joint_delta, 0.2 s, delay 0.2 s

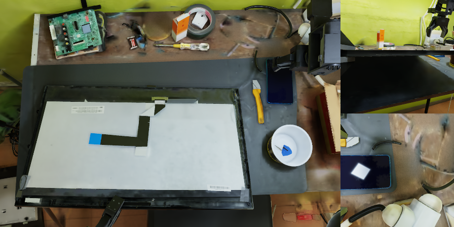R joints -64 -41 79 -91 -140 33 -73, 457 -149 105, 15 -2 -99, -7 -100 1, 92. L joints 74 18 35 -113 -77 -44 36, 100 319 114, 85 -44 -27, -29 2 -96, 10. Camera 145 202 867, 23 -2 -97, 0 -100 2

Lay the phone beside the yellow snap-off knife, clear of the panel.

R484498523498492489511501 L369513377704323589746490
